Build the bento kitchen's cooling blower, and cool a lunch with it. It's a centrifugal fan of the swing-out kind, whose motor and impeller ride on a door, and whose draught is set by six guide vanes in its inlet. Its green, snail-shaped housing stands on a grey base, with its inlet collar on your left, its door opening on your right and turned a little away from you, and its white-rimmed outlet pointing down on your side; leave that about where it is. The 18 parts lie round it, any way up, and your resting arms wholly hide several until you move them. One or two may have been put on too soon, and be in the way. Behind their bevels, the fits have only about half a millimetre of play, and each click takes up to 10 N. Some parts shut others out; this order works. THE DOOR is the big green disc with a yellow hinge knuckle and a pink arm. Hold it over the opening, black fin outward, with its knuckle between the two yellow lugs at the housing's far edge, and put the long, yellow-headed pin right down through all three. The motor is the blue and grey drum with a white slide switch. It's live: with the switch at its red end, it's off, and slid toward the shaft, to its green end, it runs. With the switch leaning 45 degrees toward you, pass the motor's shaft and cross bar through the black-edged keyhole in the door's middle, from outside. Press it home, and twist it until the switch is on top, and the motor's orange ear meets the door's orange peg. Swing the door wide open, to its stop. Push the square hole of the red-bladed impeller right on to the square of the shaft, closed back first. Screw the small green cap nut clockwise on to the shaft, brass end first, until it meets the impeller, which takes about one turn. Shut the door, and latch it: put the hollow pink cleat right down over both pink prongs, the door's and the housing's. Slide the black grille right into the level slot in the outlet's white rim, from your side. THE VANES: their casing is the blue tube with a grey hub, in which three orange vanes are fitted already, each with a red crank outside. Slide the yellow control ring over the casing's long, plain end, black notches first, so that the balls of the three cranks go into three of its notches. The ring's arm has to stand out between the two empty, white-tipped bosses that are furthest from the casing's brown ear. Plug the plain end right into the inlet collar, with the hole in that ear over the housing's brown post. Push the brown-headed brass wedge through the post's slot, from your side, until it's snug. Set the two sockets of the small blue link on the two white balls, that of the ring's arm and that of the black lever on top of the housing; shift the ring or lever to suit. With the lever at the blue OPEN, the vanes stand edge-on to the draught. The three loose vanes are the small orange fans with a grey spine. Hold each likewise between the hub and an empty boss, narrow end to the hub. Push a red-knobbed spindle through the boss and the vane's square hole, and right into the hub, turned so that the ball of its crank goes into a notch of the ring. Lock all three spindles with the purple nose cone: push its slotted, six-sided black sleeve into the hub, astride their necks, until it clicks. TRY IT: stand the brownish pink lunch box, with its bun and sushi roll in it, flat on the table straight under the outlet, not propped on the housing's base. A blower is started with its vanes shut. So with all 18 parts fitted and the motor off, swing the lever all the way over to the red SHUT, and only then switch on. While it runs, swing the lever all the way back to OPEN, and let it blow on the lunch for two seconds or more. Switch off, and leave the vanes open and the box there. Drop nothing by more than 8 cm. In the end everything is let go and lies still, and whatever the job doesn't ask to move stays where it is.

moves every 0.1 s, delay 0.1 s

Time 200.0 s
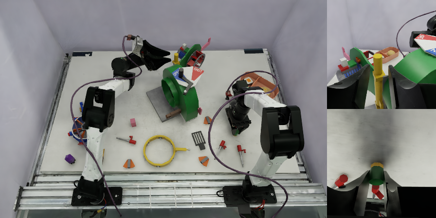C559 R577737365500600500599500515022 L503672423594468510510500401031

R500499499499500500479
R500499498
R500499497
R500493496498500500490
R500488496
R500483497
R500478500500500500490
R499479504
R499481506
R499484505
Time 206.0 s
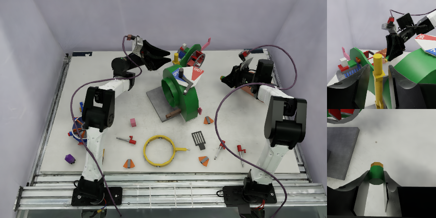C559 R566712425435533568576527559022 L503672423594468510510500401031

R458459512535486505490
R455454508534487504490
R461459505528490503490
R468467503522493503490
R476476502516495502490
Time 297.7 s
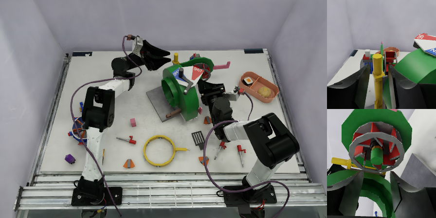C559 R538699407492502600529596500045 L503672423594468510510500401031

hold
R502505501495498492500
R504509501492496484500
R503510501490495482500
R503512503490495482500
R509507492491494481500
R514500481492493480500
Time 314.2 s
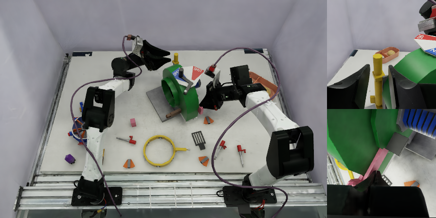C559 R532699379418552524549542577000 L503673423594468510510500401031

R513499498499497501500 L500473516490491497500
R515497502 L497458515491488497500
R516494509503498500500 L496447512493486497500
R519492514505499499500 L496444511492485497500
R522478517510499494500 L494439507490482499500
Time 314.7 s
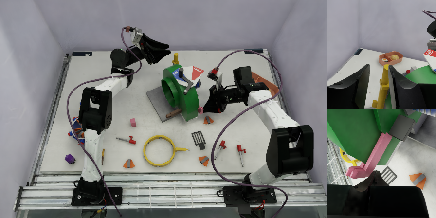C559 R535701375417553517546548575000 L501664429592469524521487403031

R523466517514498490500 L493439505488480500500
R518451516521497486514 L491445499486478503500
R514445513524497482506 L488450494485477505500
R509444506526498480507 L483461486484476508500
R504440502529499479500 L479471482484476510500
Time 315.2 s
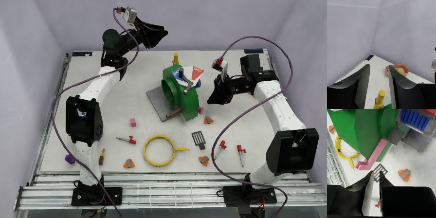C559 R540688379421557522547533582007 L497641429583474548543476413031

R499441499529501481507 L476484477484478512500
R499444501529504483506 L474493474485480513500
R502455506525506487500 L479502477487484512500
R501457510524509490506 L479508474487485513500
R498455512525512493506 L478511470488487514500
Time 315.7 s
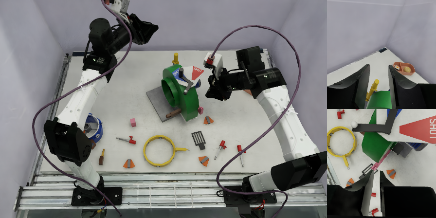C559 R535670373429562534545501590011 L488630419570491571566470431031

R496453514525513495505 L479510469489488513500
R490446516527514500507 L476507464491489513500
R488443520527516505506 L476507462492490514500
R484442522527518508500 L475510460491491514500
R490450523523516508500 L483512471493494511500
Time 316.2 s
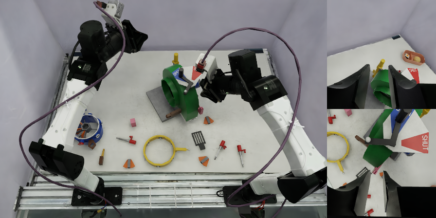C559 R529661371435558548549484586021 L478630407558509581580473446031

R487454523520517511506 L483513471493495511500
R485458523518517513506 L482514470493495512500
R479458522518518516505 L479516464492494513500
R482463519516516515500 L483511468494496511500
R480466520515517517505 L482508466495496511500
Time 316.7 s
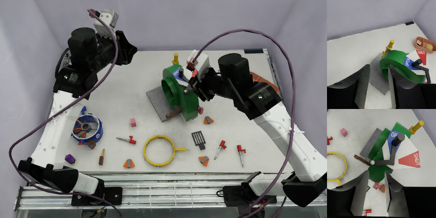C559 R519653371435547560557478579027 L469633395548524585587479456031

R478467521513519519505 L481511467495497511500
R472469521513519522500 L479514464493496512500
R477469520512517520500 L484511471495498510500
R476476522510518521505 L484511470495498510500
R472483522507519521505 L484512470495498510500
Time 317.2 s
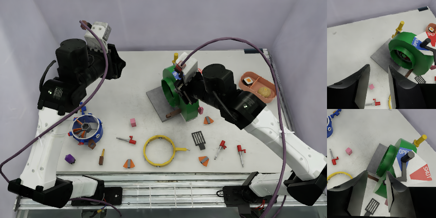C559 R508652370435535568566482573032 L461635382539534586592487463031

R465490521506519522500 L481513467494498511500
R469489519505517520500 L485510472496498509500
R473492519505517520500 L487507476497499508500
R475493518505518520500 L490505480498500506500
R472497516504518520500 L491504482499500506500
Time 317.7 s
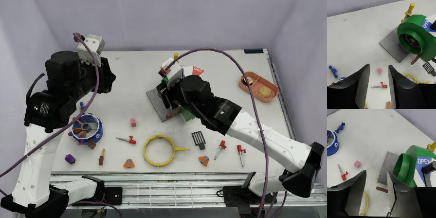C559 R494657371438529573574491566036 L454637370531542585595495468031

R476496515504516518500 L494503486499501504500
R477500515503516517508 L498501492500501503500
R480502515503517517508 L502501498
R477506514503517517505 L504502503
R481505513503516515500 L506501504
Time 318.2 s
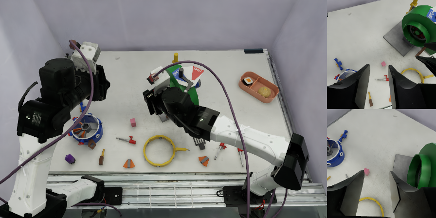C559 R483666370443527578580500559043 L450638365528544585595498470031

R482508511503515514500 L506500504
R485508512503516514500 L506499504
R483512511503516514500 L504499504
R486509511503515512500 L503498503
R487513510503515511500 L502497502
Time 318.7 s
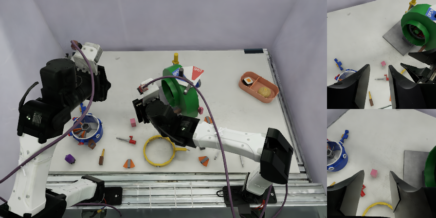C559 R474679368448527581585505553043 L451638364529544585595499468031

R488514510503516511500 L502497502
R487518510504517511500 L501498502
R490515509504515510500
R493518509504515509500
R494518510504515509500
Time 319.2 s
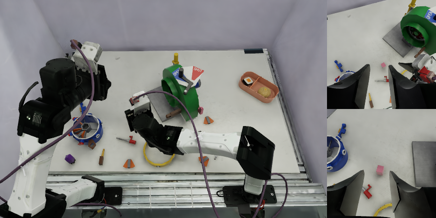C559 R467692366453529584588506547043 L451637365529543586595499468031

R492521510504516509500
R495516510504515508500
R496518509505514507500
R497516510506515507500
R496521511506515507500
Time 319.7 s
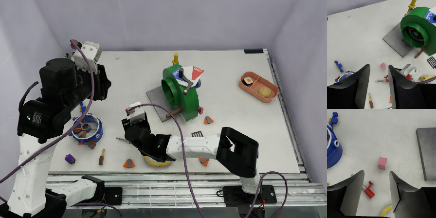C559 R464706365460531586591505541043 L451637365529543586595499468031

R498518511505514506500
R499518512505514505500
R499512513506513506500
R497510514507513507500
R495508513507512507500
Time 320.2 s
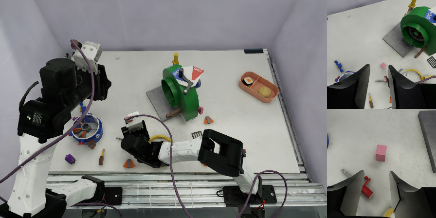C559 R463722364467534588594499535043 L451637365529543586595499468031

R495499513507511508500
R494491517508511509500
R493486519508510509500
R493486521508510509500
R495487520507510508500
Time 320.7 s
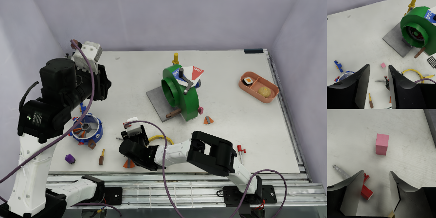C559 R462731364470535589594496533043 L451637365529543585595499468031

R497488519507509508500
R497487519507509507500
R498487520507509507500
R498487521507509507500
R499485521507509507500
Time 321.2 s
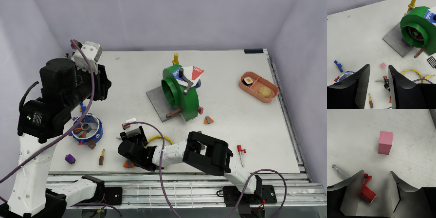C559 R461734364470535589594496533043 L451637365529543585595499468031

R500484520507509507500
R501483520506509507500
R502483519506509506500
R502483519506509506500
R502483519506509506500
R502484517506508506500
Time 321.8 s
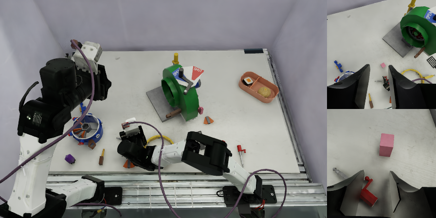C559 R460733366471533590595497532043 L451637365529543585595499468031

R503488512505507505500
R502492506504504503500
R501496501502502501500
hold
hold
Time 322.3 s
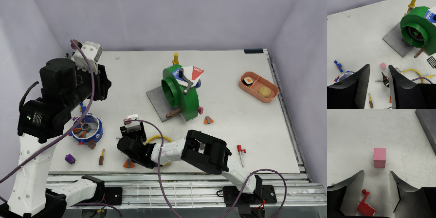C559 R461730370476527593597501524043 L451637365529543585595499468031

R499501498
R498501498
R498501498
R499501498
R499502498
R499502498
R499502498
R500502498
R500502498
R500502499
R500502499
R500502499
hold
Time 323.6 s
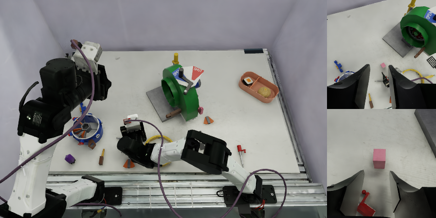C559 R461729370477527593597500524043 L451637365529543585595499468031

hold
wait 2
R499501506
R497503512
R496504516
R497504520
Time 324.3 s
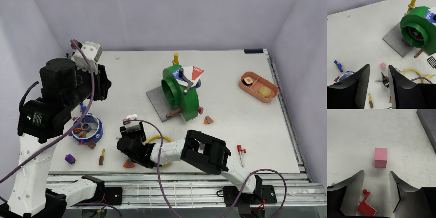C559 R460730370475528593597500526043 L451637365529543585595499468031

R500502519
R500499517
R498497515501501503500
R497497514502501503500
R497498515502501503500
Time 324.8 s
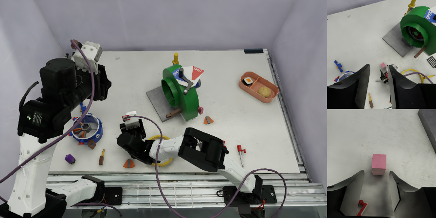C559 R459732375476529593597498526043 L451637365529543585595499468031

R498498515502502503500
R498497516502502503500
R498494513502502504500
R498493510501501504500
R499494508501501504500
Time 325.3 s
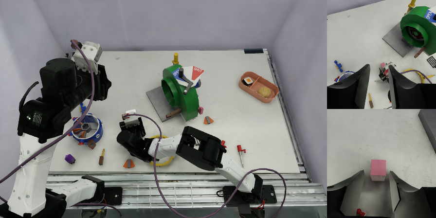C559 R459734378477529593597497525043 L451637365529543585595499468031

R499494507501501504500
R499493507501501504500
R499493507502501504500
R499493507502501504500
R499494505501501503500
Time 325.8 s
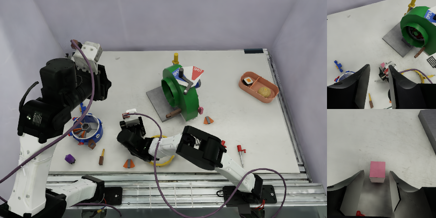C559 R459733379477528593597499525043 L451637365529543585595499468031

R499497502
hold
hold
hold
R500500499500500500460
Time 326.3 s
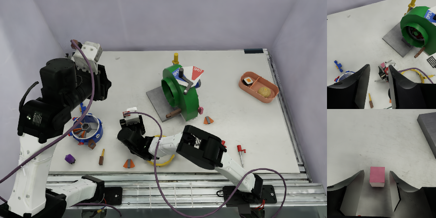C559 R459732380477527593597501524043 L451637365529543585595499468031

R500501499500500500460
R500501499500500500471
R500501499500500500480
R500501499500500500480
R500501499500500500480
R501501499
R501502499500500499490
R501490499
R500478499
R500479499
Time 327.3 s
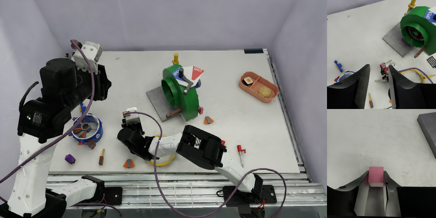C559 R459732380477527593597501524021 L451637365529543585595499468031

R500479499
R500480499
R500479499
R500479499
R500480500
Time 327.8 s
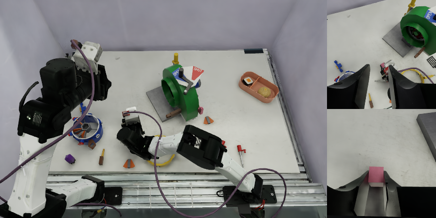C559 R459732380477528593597499524021 L451637365529543585595499468031

R499484500
R499492500
hold
R501505500
R501505500
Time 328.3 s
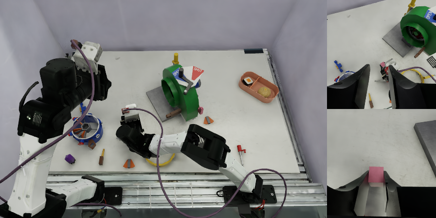C559 R459726380477527593597501524021 L451637365529543585595499468031

R501505500
R500505500
R501505500
R501505500
R501504500
R500505500
R500504500
R500504500
R500504500
R501504500
R501504500
R501504500
R500504500
R500503500
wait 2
R500498500
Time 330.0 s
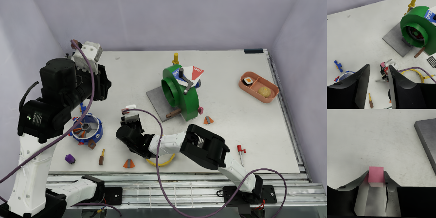C559 R459727380477528593597499524021 L451637365529543585595499468031

R500498500
R506487505499498500490
R512475509497496498490
R520455514496495498490
R527435519495494499490
R532420520496494500490
R533419516496493501490
R534427509496492499490
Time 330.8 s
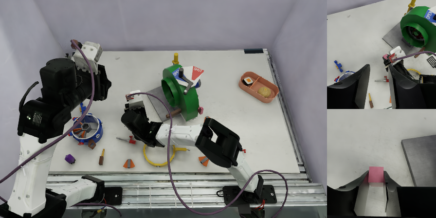C559 R466709387475529592597501526021 L451637365529543585595499468031

R533434504496491497490
R536435500496491497490
R537431498497490498490
R542428494498491500490
R545427491499491501490
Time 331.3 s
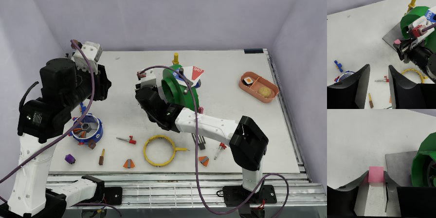C559 R479685390470531590595501531021 L451637365529543585595499468031

R549432486499491501490
R550437482499490500490
R554445477500490500490
R557450474501489500490
R553464472501490500490
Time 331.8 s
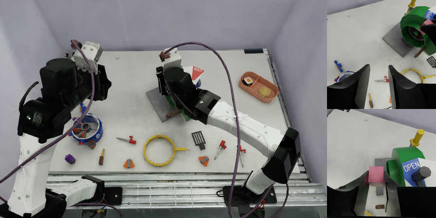C559 R498659387464528589593503536021 L451637365529543585595499468031

R549481473501490499490
R543499474500491497490
R526511482498492495490
R524520484498493496490
R524526484499493497490
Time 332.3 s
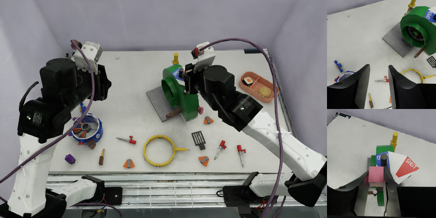C559 R517648380459522589591503541021 L451637365529543585595499468031

R531533483500493498490
R528530485502495501490
R520527489503495503490
R513532492503495503490
R507526496502495502490
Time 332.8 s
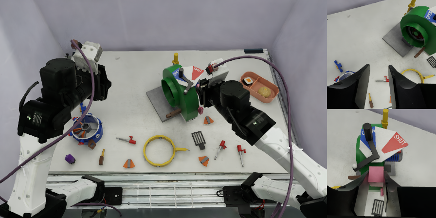C559 R529662375459526587591500542021 L451637365529543585595499468031

R504525497502496502490
R501519497503496503490
R501520497503497503490
R502518498502497502490
R500509499503497503490
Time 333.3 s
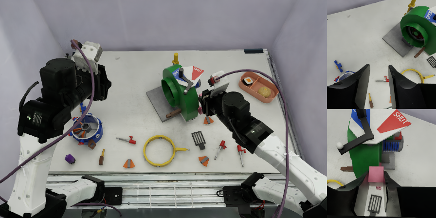C559 R532674373459528587590500543021 L451637365529543585595499468031

R499506499502497503490
R498506498502497502490
R499508498501497502490
R499510497501497501490
R499510497500497501490
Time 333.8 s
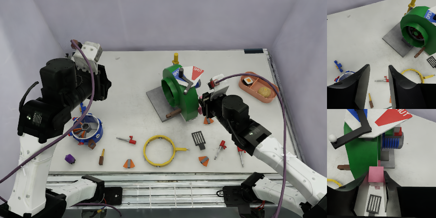C559 R532678374459528587590500543021 L451637365529543585595499468031

R499509497501497501490
R499509497501497502490
R499507497501497502490
R498504498501497502490
R498500498501497502490
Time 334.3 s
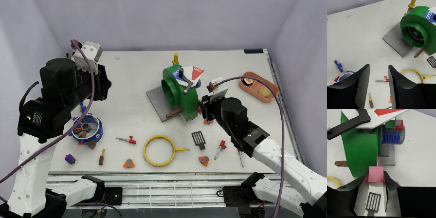C559 R533681373459529586590499543021 L451637365529543585595499468031

R498500498501497502490
R498500498501498502490
R498500498501498502490
R499500498
hold
hold
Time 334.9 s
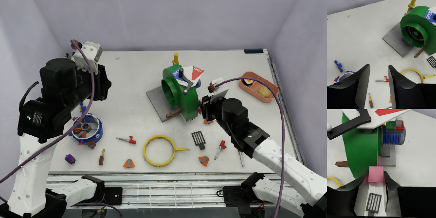C559 R533681373458528586590500544022 L451637365529543585595499468031

hold
hold
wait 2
R500504501
R500505501500500501490
R500507501
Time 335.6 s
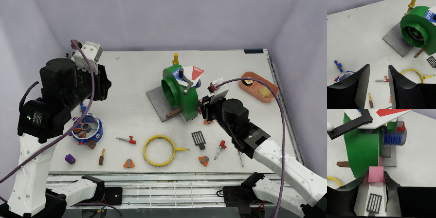C559 R532681373457527586590500545022 L451637365529543585595499468031

R500507501
R499505501
R499503501
R499504501
R499506501
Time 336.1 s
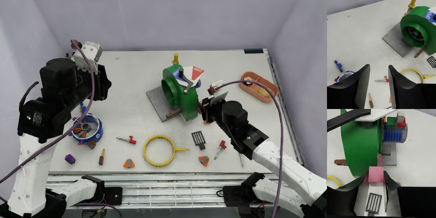C559 R533684373457527586590501545022 L451637365529543585595499468031

R499506501
R499507501
R499508501
R499509501
R499508500
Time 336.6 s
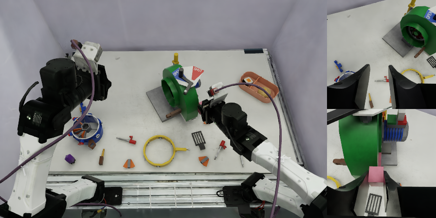C559 R533687373457526586589501545022 L451637365529543585595499468031

R500509500499500499490
R500510499498500499490
R500511499497500498490
R501512498496500498490
R501515498495500497490
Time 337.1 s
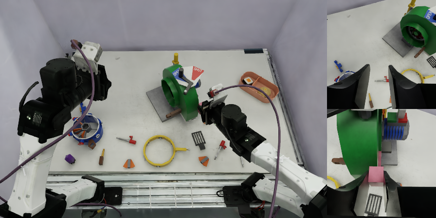C559 R533688373457526586589501545022 L451637365529543585595499468031

R501517497495500497490
R502520497494500496490
R502519497494500496490
R502517497494500496490
R502517497494500496490
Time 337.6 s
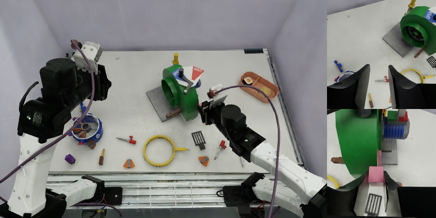C559 R533689373457526586589501545022 L451637365529543585595499468031

R502517497494500496490
R502516497494500496490
R502517497494500496490
R502516496495500497490
R502514496495500497490
R502513496495500497490
R502513496495500497490
R502513496496500497490
R502512497496500497490
R502511497496500498490
R502511497496500498490
R502511497496500498490
R500500500500500500490
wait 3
R500500500500500500514
R500500500500500500514
R500502499499500500513
R498488503504500503500
R499471499509500506500
R502464494510501507500
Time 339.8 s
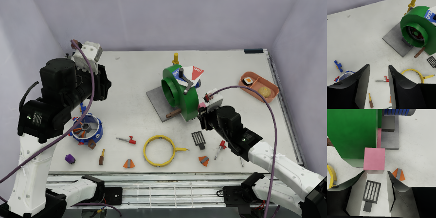C559 R534700370459541582589499545034 L451637365529543585595499468031

R506462488511501508500
R507461486511502508500
R509470481507504508500
R509478477504506508500
R506493476500508508500
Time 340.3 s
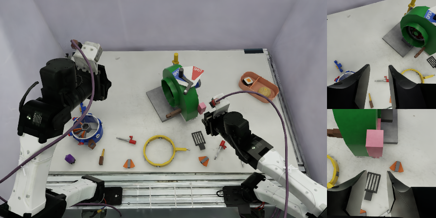C559 R538697362459540582589499545034 L451637365529543585595499468031

R503505477497510508500
R500510482495511508500
R499514484495513507500
R499512486496514508500
R497511486498514508500
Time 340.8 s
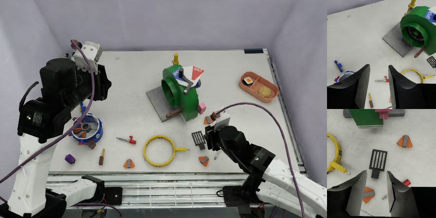C559 R540708349464553577592503540034 L451637365529543585595499468031

R499511487500514507506
R499512487501515506506
R499510489503514506505
R497511494505512506500
R495510499507511507500
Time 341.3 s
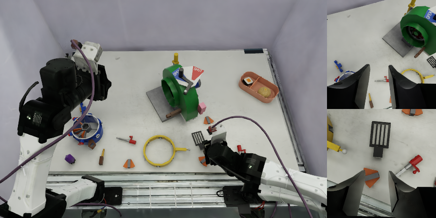C559 R542721338474562574595501533039 L451637365529543585595499468031

R492507502509509508500
R488501505510507509500
R484494511510506511500
R481489517509506513500
R480487520509505513500
